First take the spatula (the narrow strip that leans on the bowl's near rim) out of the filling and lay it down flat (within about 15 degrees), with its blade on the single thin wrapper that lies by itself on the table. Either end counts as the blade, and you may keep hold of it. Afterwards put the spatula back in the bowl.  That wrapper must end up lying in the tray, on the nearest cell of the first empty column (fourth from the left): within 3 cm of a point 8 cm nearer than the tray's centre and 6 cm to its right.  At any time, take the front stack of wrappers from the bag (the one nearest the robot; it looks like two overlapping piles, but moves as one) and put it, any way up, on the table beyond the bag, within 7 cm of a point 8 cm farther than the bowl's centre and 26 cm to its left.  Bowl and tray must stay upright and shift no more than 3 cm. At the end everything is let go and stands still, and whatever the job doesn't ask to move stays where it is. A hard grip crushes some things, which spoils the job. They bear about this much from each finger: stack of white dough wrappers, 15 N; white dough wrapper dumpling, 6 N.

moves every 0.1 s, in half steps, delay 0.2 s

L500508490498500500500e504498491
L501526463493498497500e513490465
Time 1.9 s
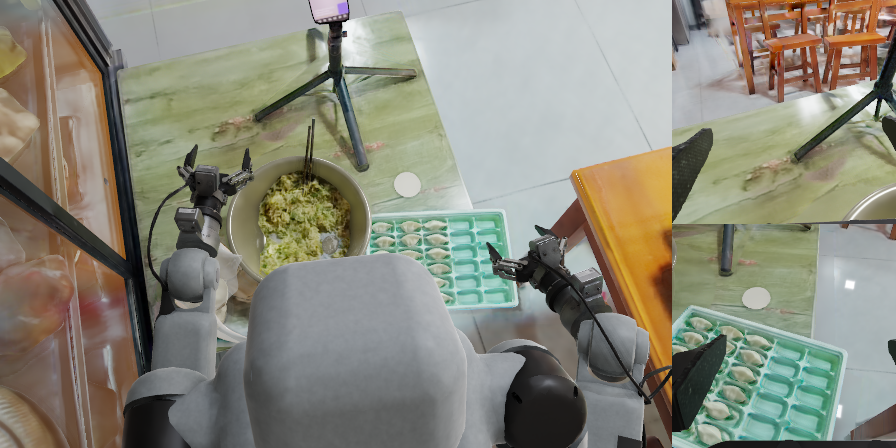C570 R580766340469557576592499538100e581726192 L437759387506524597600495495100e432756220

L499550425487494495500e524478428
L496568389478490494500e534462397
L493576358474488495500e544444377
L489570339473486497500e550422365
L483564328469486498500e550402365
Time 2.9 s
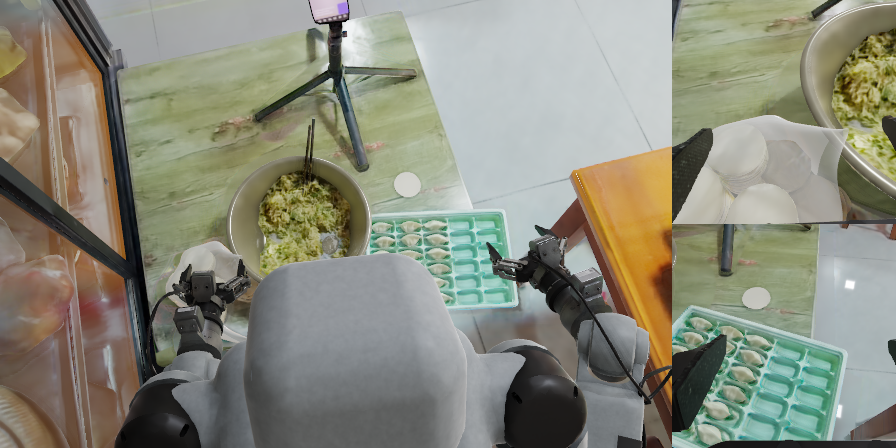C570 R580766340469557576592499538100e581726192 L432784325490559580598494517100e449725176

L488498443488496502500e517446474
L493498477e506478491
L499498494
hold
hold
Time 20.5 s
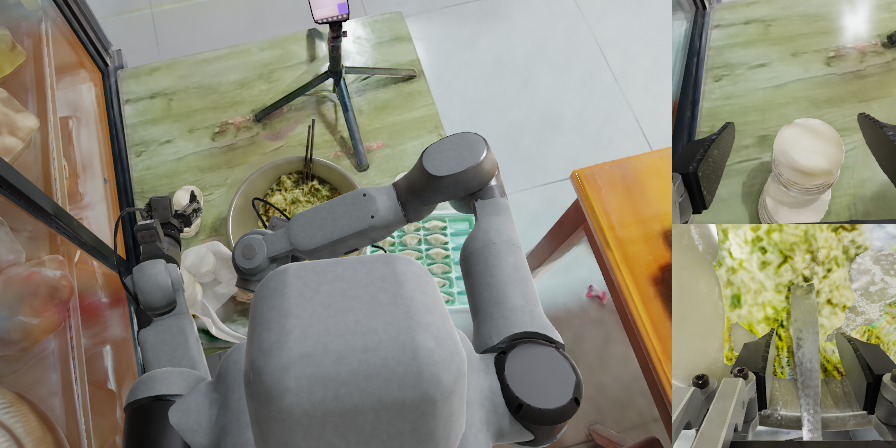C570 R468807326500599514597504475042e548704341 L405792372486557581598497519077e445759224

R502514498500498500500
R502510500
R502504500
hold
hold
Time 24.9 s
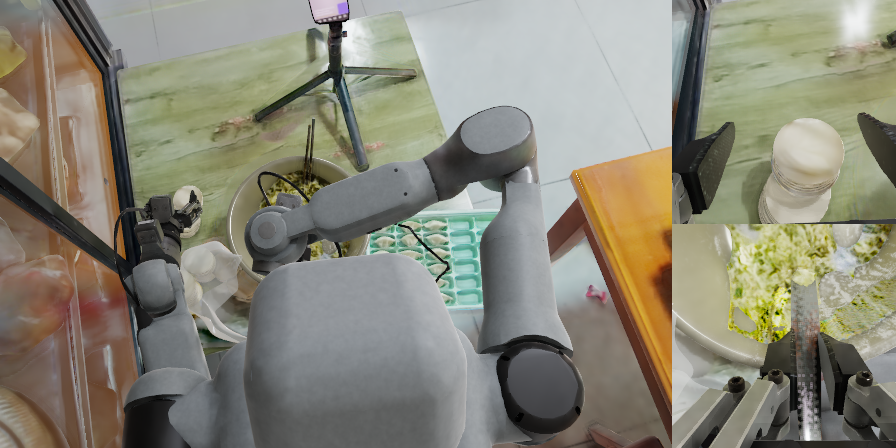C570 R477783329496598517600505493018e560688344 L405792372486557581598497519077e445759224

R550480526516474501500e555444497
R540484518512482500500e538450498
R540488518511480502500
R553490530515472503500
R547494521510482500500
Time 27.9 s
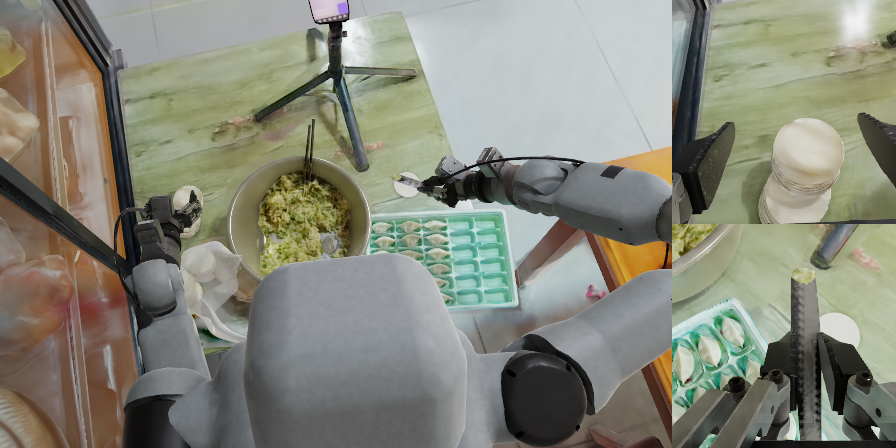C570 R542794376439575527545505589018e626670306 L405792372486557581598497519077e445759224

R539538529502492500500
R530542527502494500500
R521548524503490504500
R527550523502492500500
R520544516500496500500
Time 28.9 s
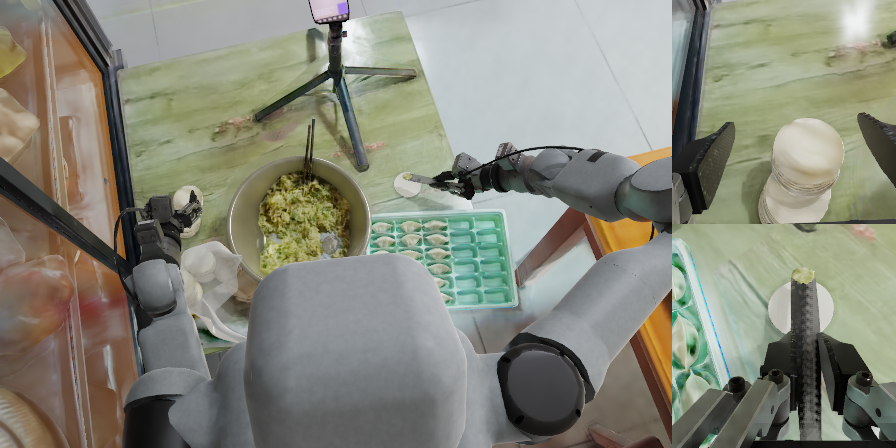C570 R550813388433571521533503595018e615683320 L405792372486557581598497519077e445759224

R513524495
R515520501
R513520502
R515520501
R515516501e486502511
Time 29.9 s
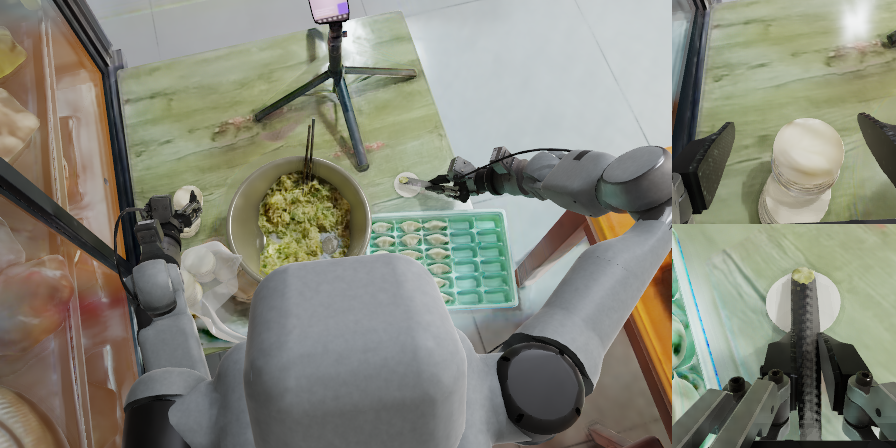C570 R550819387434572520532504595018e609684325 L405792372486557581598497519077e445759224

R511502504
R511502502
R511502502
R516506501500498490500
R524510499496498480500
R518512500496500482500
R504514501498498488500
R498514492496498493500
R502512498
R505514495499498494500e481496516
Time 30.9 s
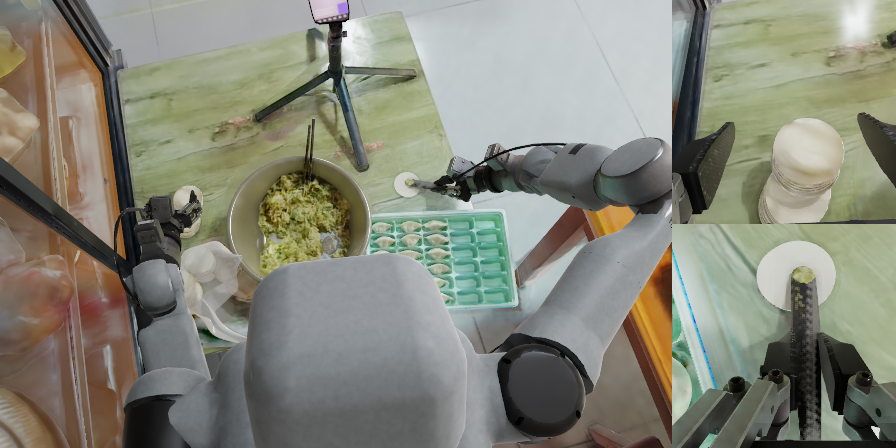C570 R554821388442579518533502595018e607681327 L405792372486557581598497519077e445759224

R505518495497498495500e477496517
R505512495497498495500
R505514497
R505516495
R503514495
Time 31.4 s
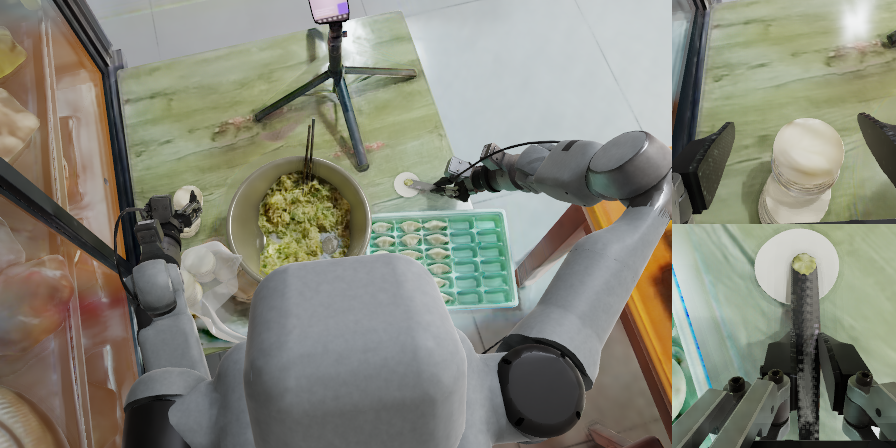C570 R554823388444581517532502595018e604681329 L405792372486557581598497519077e445759224

R503508495
R501504496e491496506
R502504498e491496506
R502504498
hold
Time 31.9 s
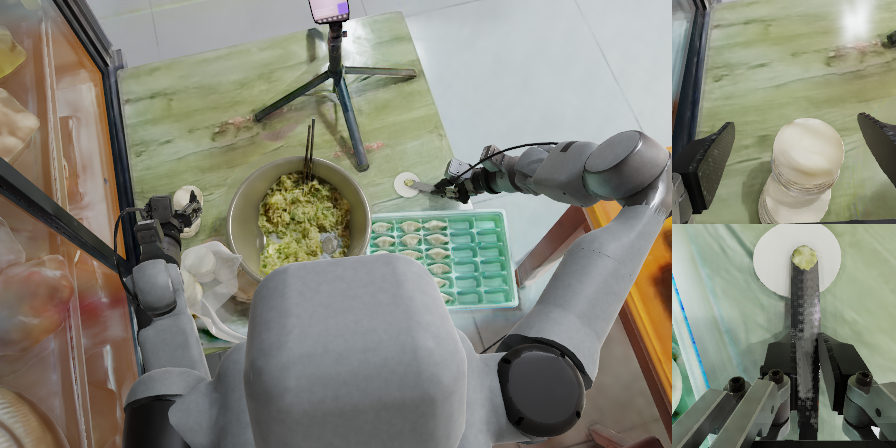C570 R555825387445582517532503595018e603682329 L405792372486557581598497519077e445759224

hold
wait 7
R497480496
R495460495
R487428498
R481408498
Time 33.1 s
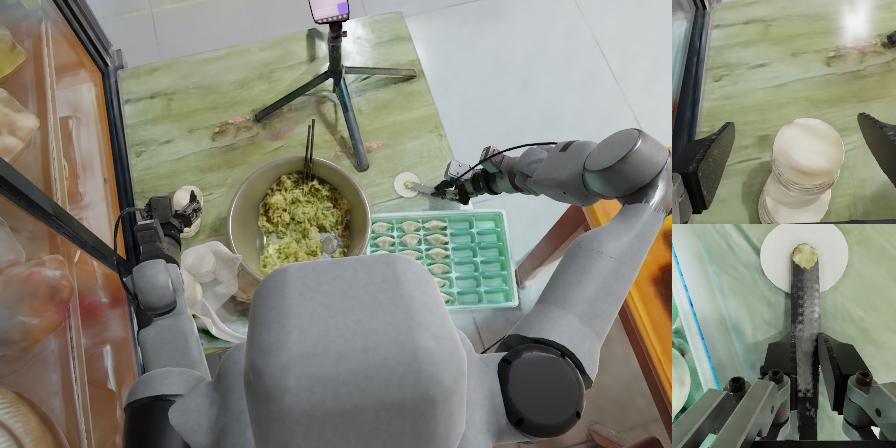C570 R555822386445582516532503595018e604677329 L405792372486557581598497519077e445759224

R476392495
R474386493500498500500
R461390488
R445396481e532438455
R435428472500496502500e524462467
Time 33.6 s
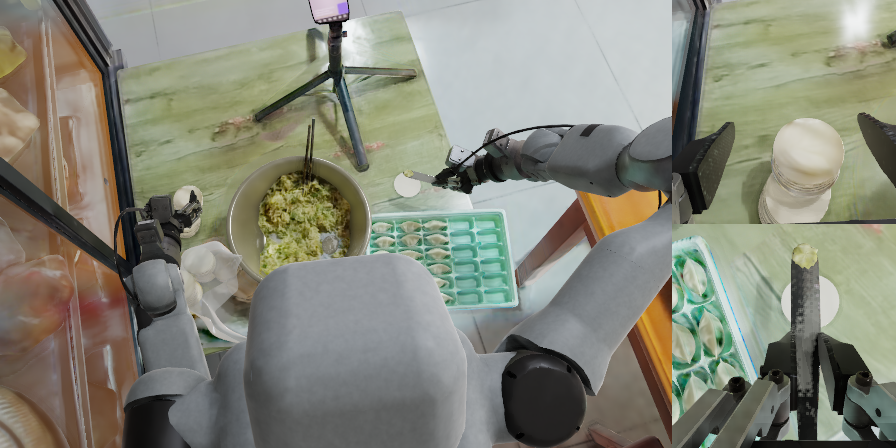C570 R550798383446583515532503595018e610661323 L405792372486557581598497519077e445759224

R427450474
R430464476
R427476474
R425486472502496502500
R425492471
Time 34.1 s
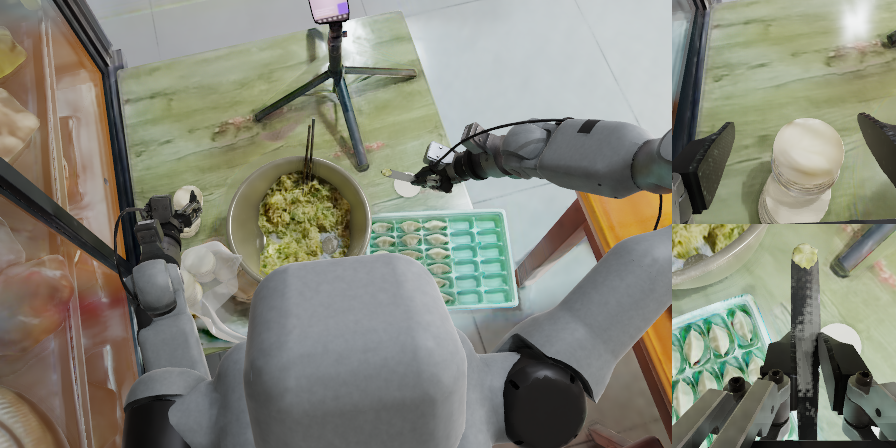C570 R535788376446583515531504595018e612653319 L405792372486557581598497519077e445759224

R427494470
R426496468500496500500
R426496466e483512518
R426496468e485516517
R426496468498496502500
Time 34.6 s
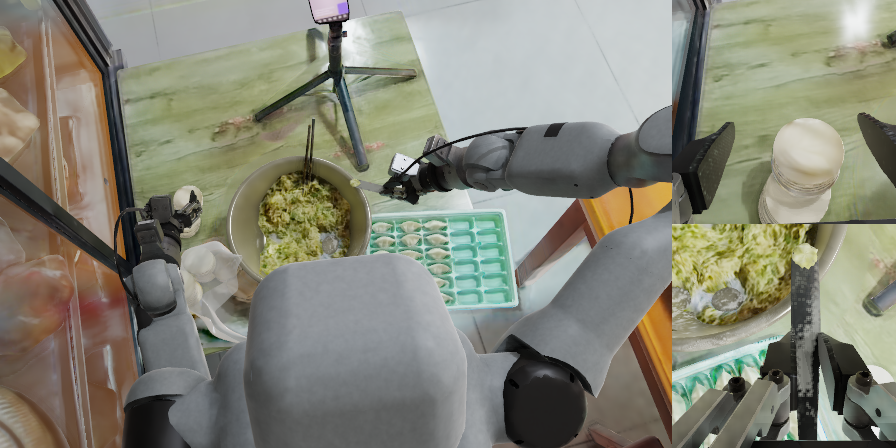C570 R518787369446583514529502596018e606653324 L405792372486557581598497519077e445759224

R426496468
R428496470
R428496468500496500500
R426496468
R428504470e466524525
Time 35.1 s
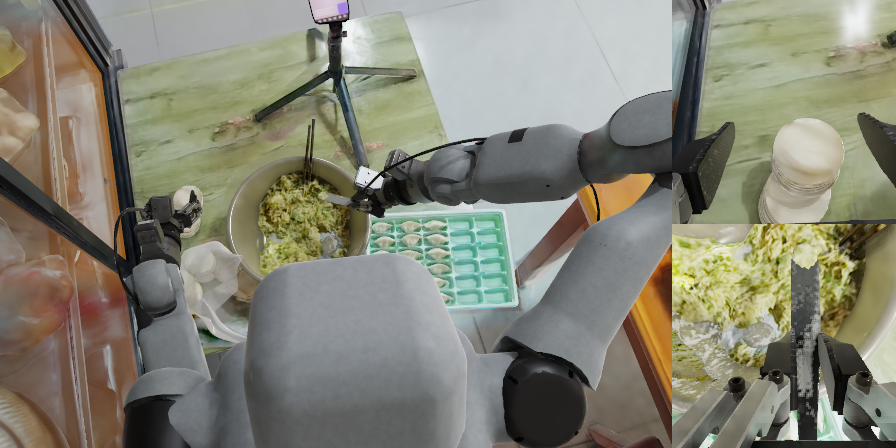C570 R500788362446583512527503596018e599656330 L405792372486557581598497519077e445759224

R430512467500496500500e466532525
R432516469
R440528478
R452546483500498500500
R465542489
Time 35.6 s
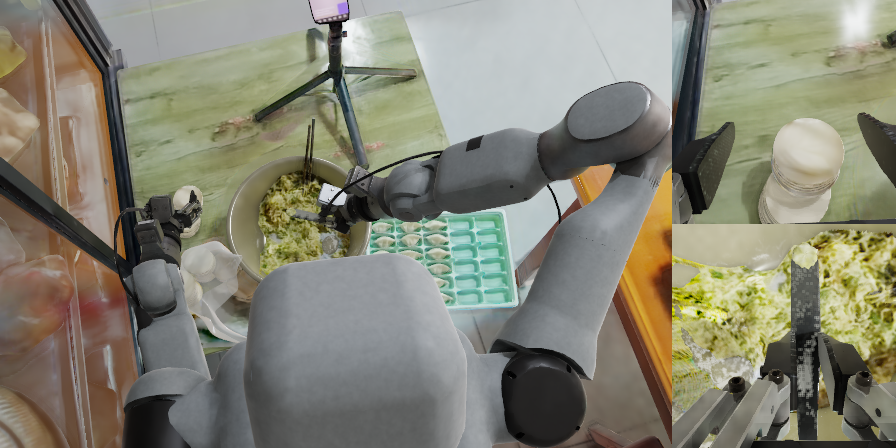C570 R483794354446584511524503597018e588664337 L405792372486557581598497519077e445759224

R470546494
R475554499
R481552496500498500500
R486542501
R489536504
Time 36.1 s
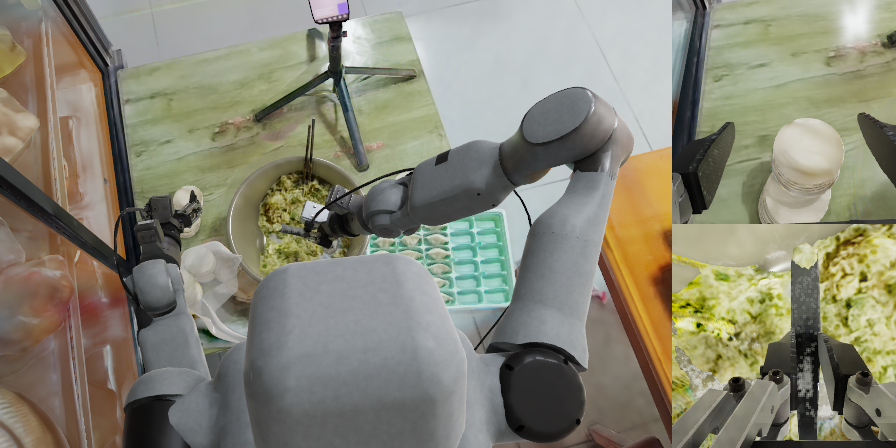C570 R477806351446584510523504597018e580673341 L405792372486557581598497519077e445759224

R492532502
R492524502
R493518504
R495512503
R497510505
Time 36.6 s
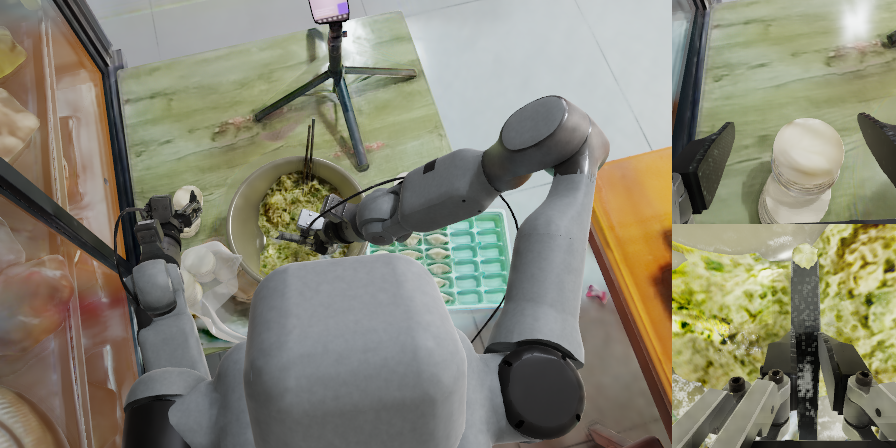C570 R475813351446584509523504597018e575679343 L405792372486557581598497519077e445759224

R495510505502500500500e482500504
R495510503e480498504
R495508503
R497508507
R497506505
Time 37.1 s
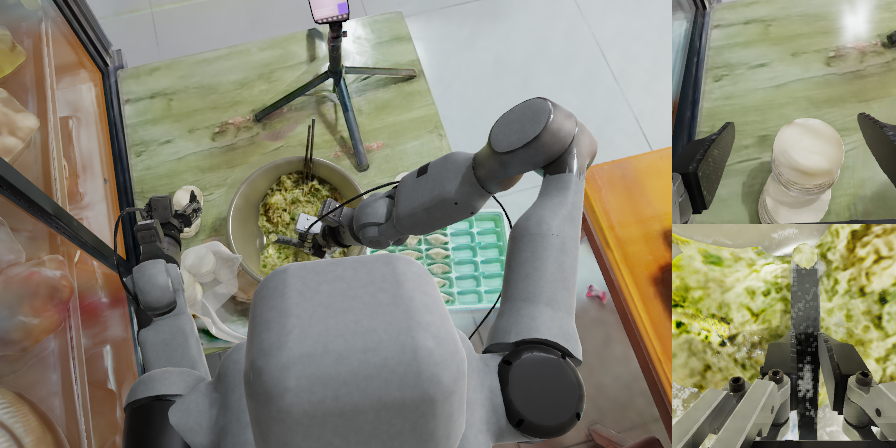C570 R474816350446584510523503597018e572681343 L405792372486557581598497519077e445759224

R499502504
R497496505
R497496505
R497496505
R498496502
R498498502
R498498502
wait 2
R498498502500498500540
R498498502500498500540
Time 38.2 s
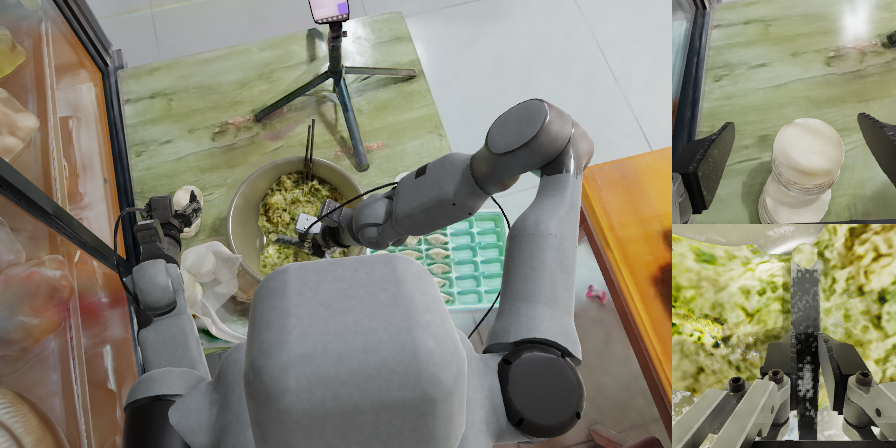C570 R474817351446584510523503597017e572681343 L405792372486557581598497519077e445759224

R500500502500500498540
R502502498500500498530
R500500500500500500519
R500500498498500500509
hold
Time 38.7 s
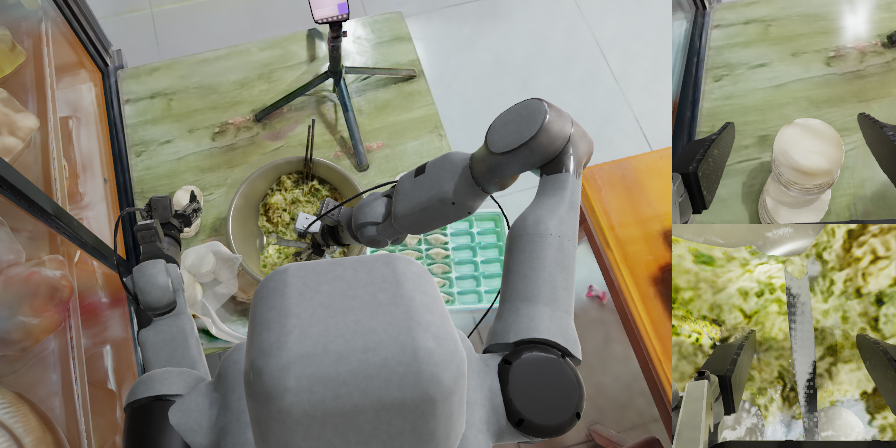C570 R474817351447584510523503597074e572681343 L405792372486557581598497519077e445759224

hold
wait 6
R504478501
R509458502500502500500
R513424503502506502500
R518404500502506502500
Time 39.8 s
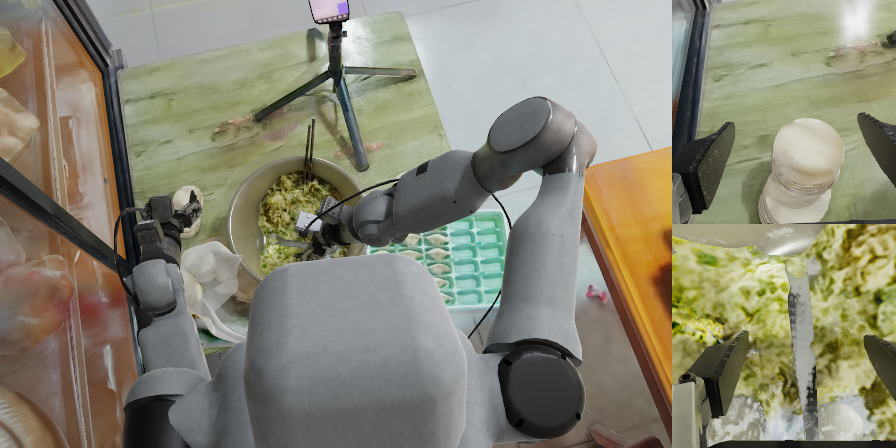C570 R475813352447584510524504597076e575677342 L405792372486557581598497519077e445759224

R532396508500508502500
R544398517500512502500
R556434523502512502500e576460464
R558466525502512502500e570484465
R562482526500514502500
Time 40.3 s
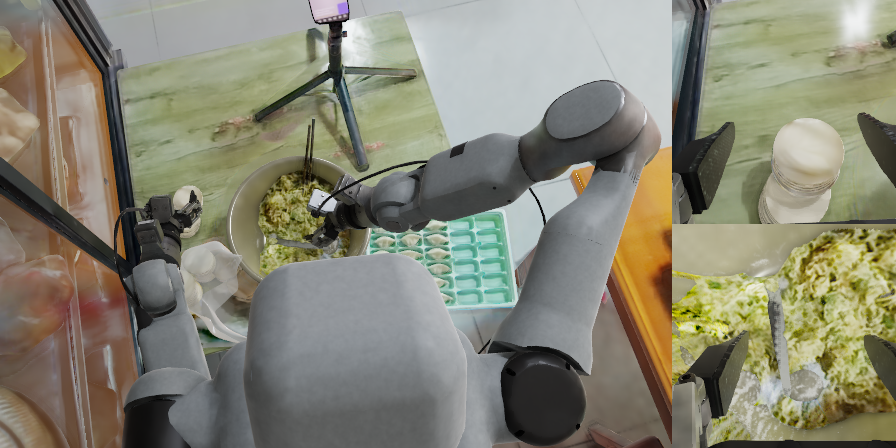C570 R485791356447583516533503594076e588663337 L405792372486557581598497519077e445759224

R539488519500508502500
R540498518500508500500
R554500526500510502500
R568502533502512502500
R546504523502510500500
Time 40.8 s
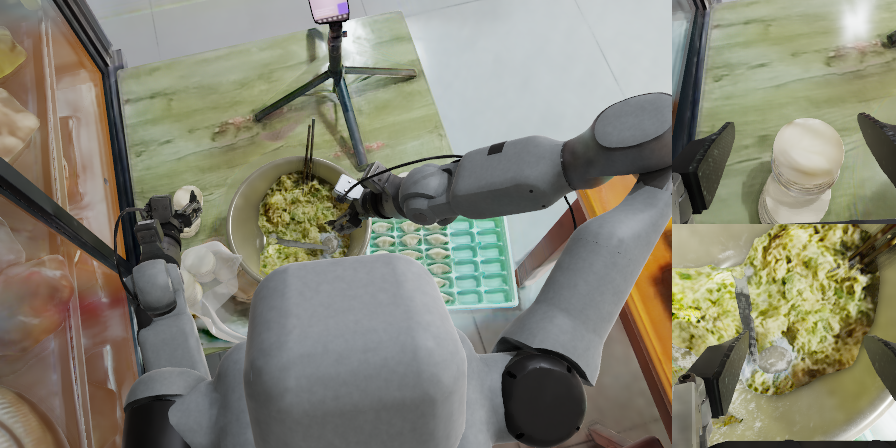C570 R498788362448583521542503591076e600661330 L405792372486557581598497519077e445759224

R543502522500510500500
R555500530500512502500
R569504537502514502500
R544504524502508500500e530510476
R544504524500508500500e530510476
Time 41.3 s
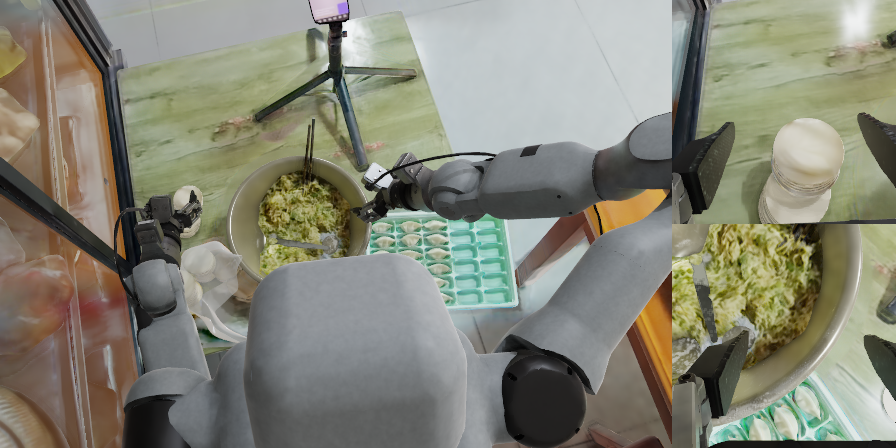C570 R512789369449582527551503586076e609661324 L405792372486557581598497519077e445759224

R553504530500512502500
R569510537502514502500
R544506524502508502500
R540516525500510500500
R545526532500512500500
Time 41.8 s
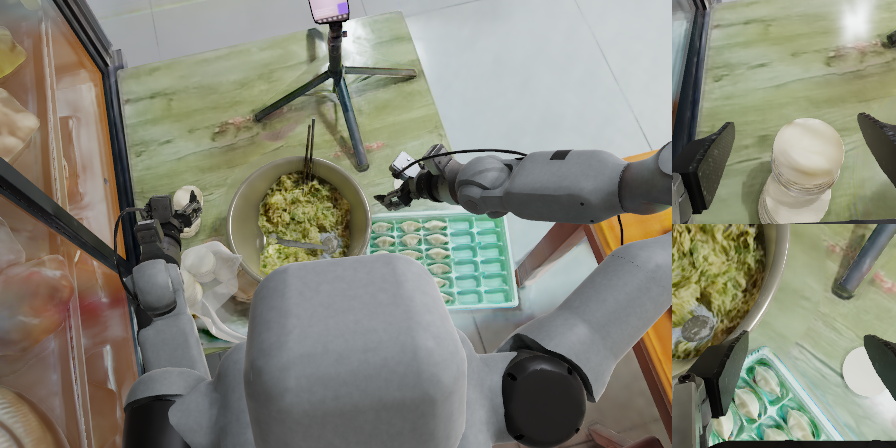C570 R525790376451581533559503581076e616663318 L405792372486557581598497519077e445759224

R558538535500514500500
R547552531500514502500
R536562527500512502500
R527558521500508500500
R519560521500508500500
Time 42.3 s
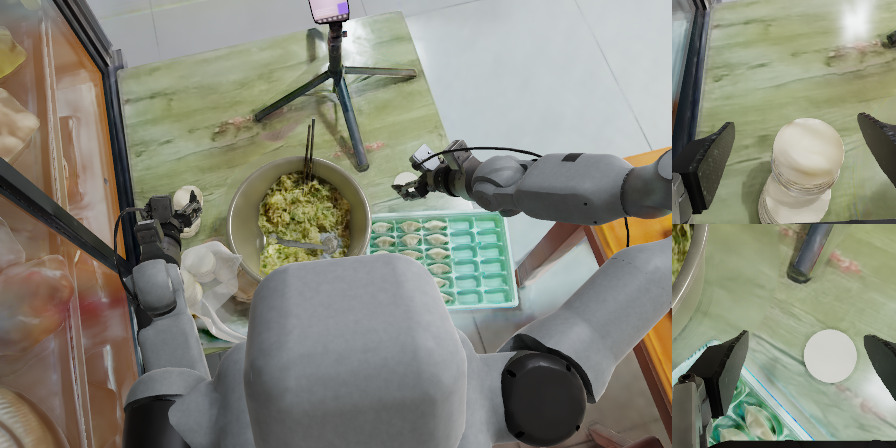C570 R535799384454580538567503574076e616668318 L405792372486557581598497519077e445759224

R510566520500508500500
R509564514500506498500
R507556513500504500500
R504546511500504500500
R504540507
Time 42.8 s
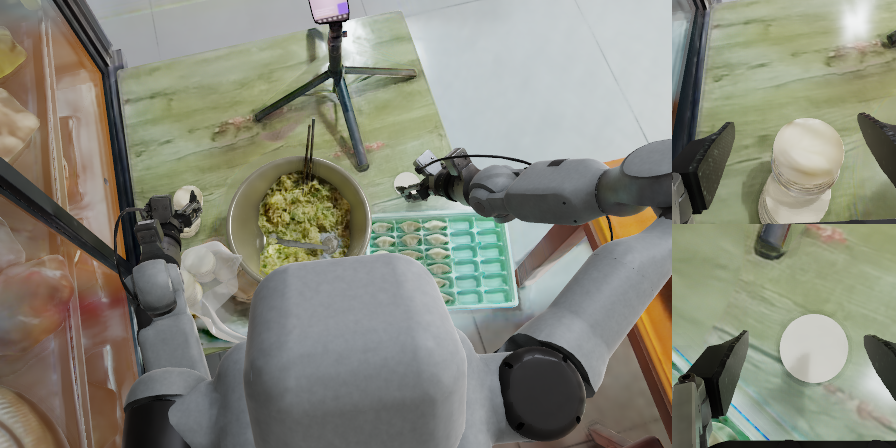C570 R538813389456580541572503570076e612677323 L405792372486557581598497519077e445759224

R502532508502504500500
R501526506
R500520500
R498514502e479500517
R498514502e475496519
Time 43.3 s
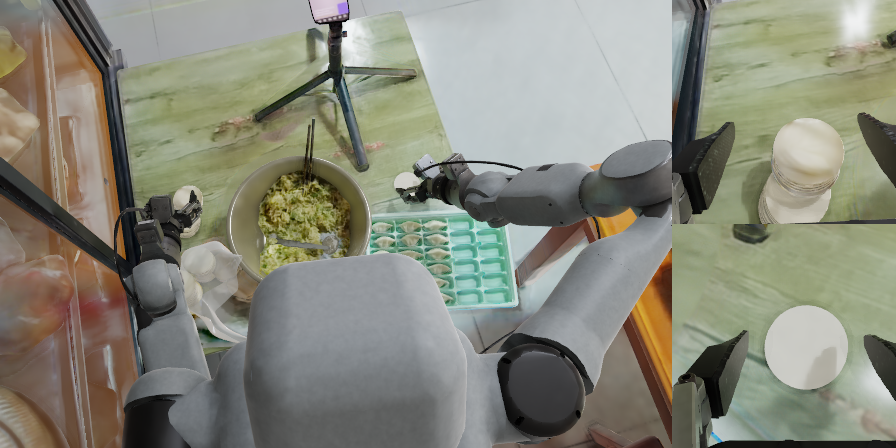C570 R539821391458580543573502568076e608682326 L405792372486557581598497519077e445759224

R502514502500500500500
R505514503
R502516500
R498514498e480500514
R498508500e482496514
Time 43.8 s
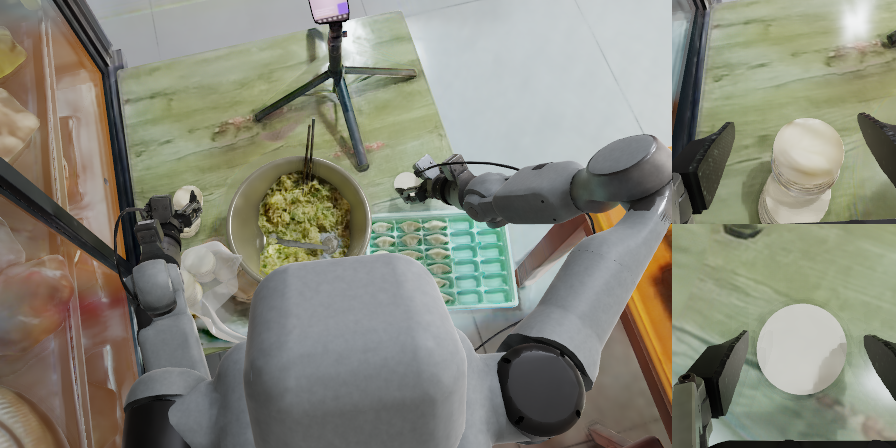C570 R540824392457579543574503567076e605682328 L405792372486557581598497519077e445759224

hold
hold
hold
hold
R500504498
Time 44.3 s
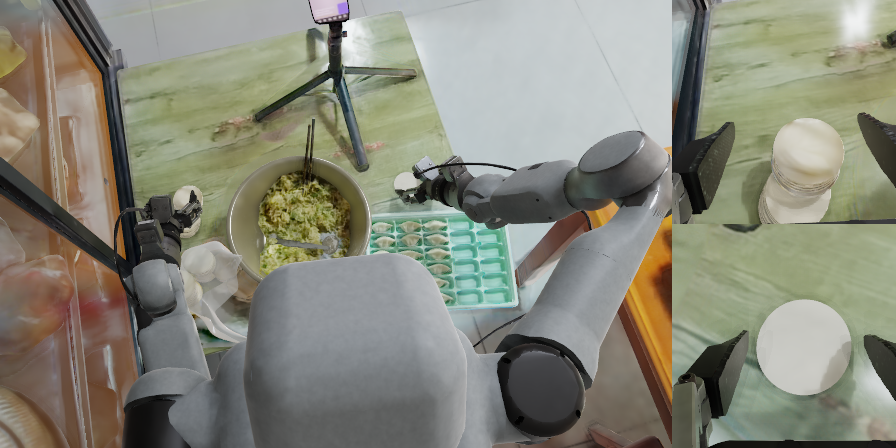C570 R539825392457579543574503567076e602683330 L405792372486557581598497519077e445759224

R500510498
R499514496
R499514494e482502512
R499512496e480498514
R502510498
R504510501
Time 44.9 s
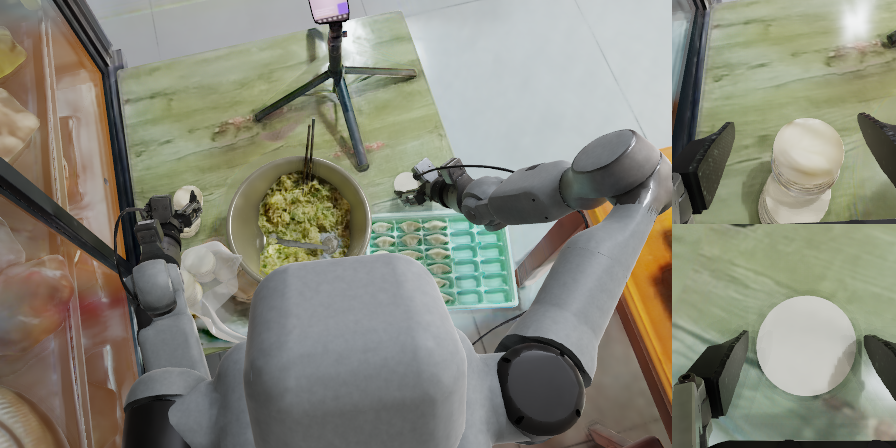C570 R539827392457579543574503567076e601684331 L405792372486557581598497519077e445759224

R500510498
R499514496
R501516494e480502512
R500500500500500500500
R500500500500500500500
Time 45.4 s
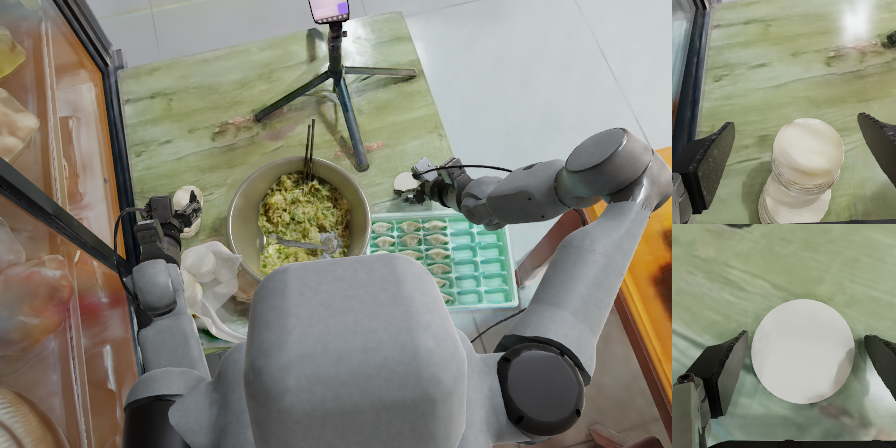C570 R538827394456578545574503567077e599684332 L405792372486557581598497519077e445759224

hold
hold
hold
R500500498
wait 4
R500500498500500500495
R500500498500500500495
R500500500500500500495
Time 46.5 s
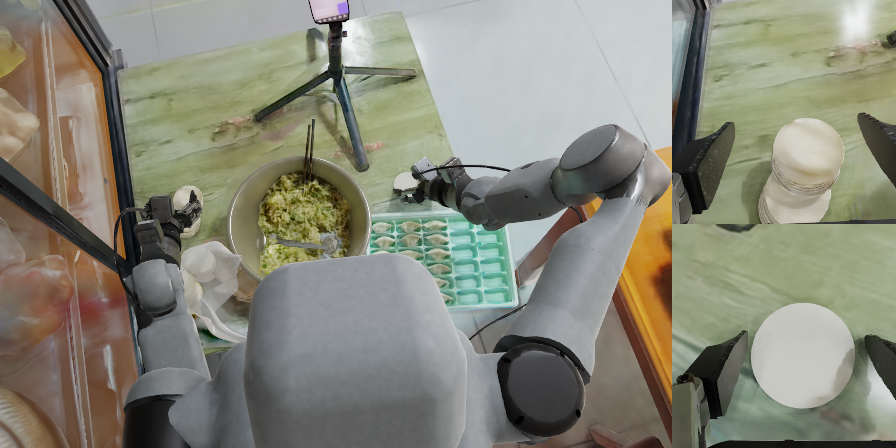C570 R538827394456578545574503567076e597683333 L405792372486557581598497519077e445759224

R500500500500500500495
R500500500500500500495
R500500500500500500495
R502500500500500500495
R502502500500500500495
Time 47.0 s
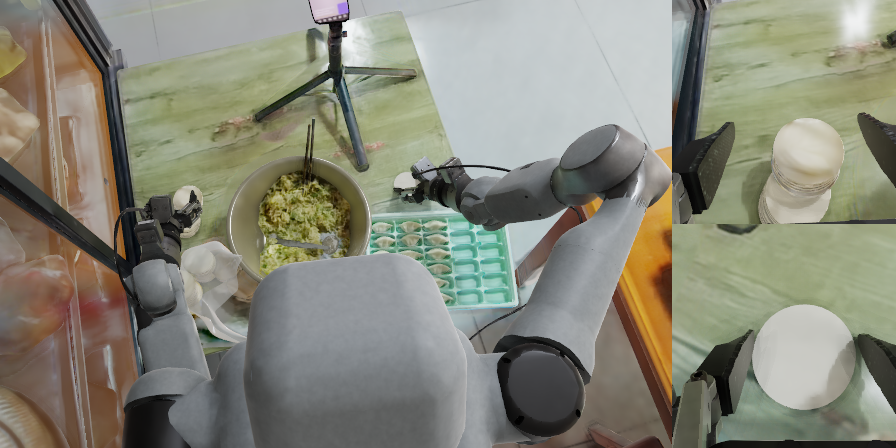C570 R538827394456578545574503567068e597683333 L405792372486557581598497519077e445759224

R502502498500500500495
R500502498500500498495
hold
hold
hold
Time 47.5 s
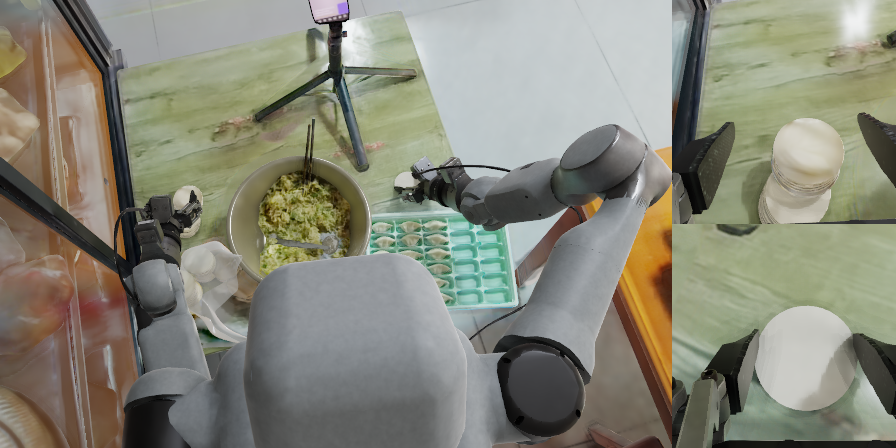C570 R538827394456578545574503567063e597683333 L405792372486557581598497519077e445759224

hold
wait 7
R502500498500500500509
R502498498500500500509
R503498495500500500507
R505496495
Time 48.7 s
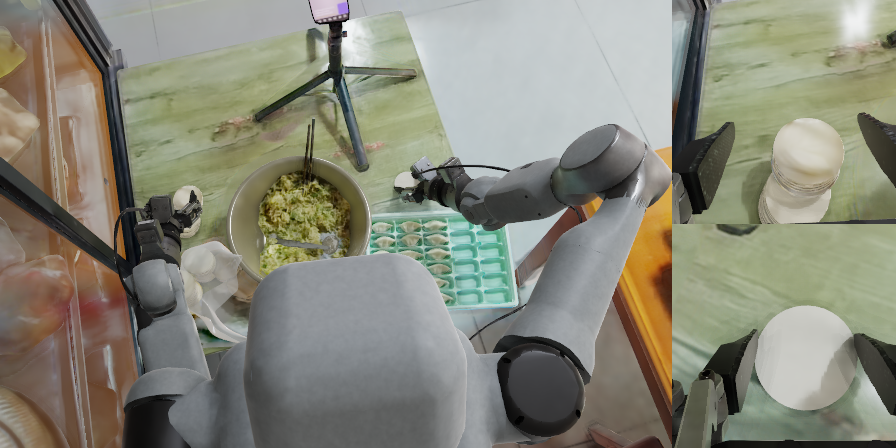C570 R538827393456578545574503567069e597683333 L405792372486557581598497519077e445759224

R505498495e491490506
R505498495e487490509
hold
hold
hold
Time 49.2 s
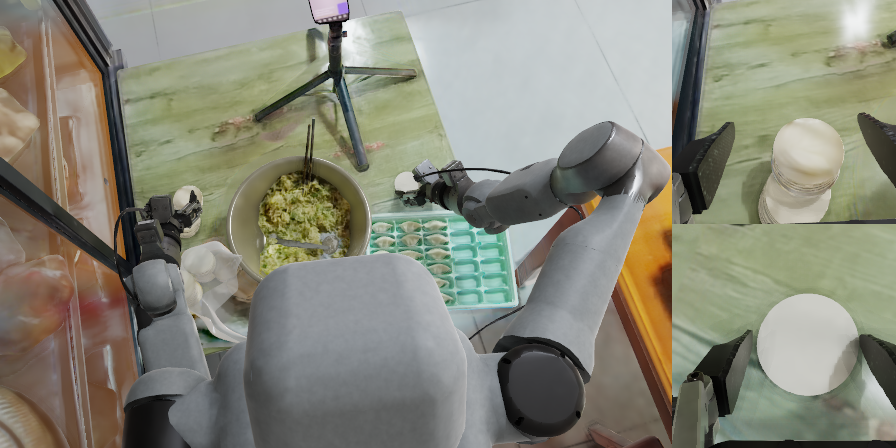C570 R539827392456578545574503567071e596682334 L405792372486557581598497519077e445759224

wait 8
R498498502500500500495
R498500502500500500495
R500500502500500500495
R502500500500500500495
R502500500500500500495
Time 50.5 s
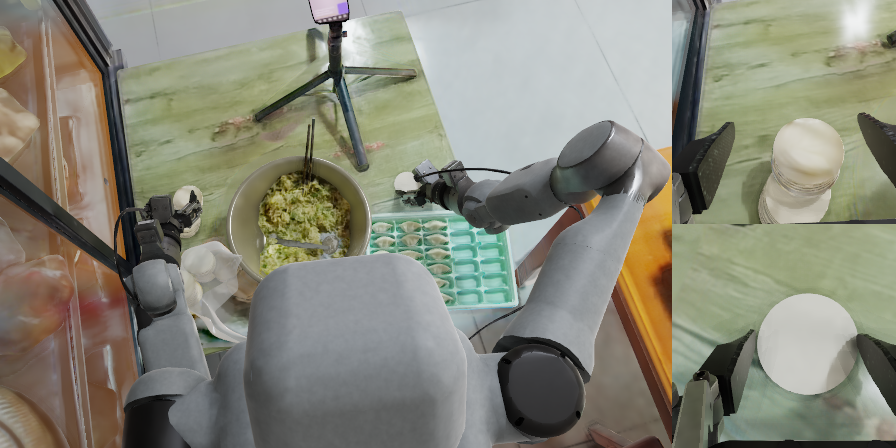C570 R539827392456578545574503567067e596682334 L405792372486557581598497519077e445759224

hold
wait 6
R500500500500500500506
R500500500500500500506
hold
hold
